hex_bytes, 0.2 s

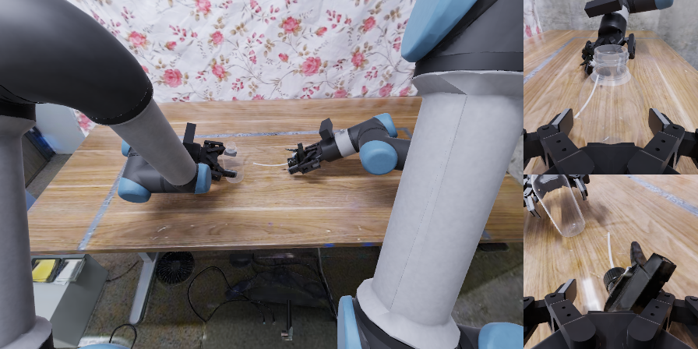R 96 549 582, -81 57 11, 28 22 93, 76. L -90 512 548, 94 34 8, 8 0 -100, 85. Camera 575, -1 72 70, 100 1 0

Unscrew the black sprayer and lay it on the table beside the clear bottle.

8247F777A800800800000843803791800800800000
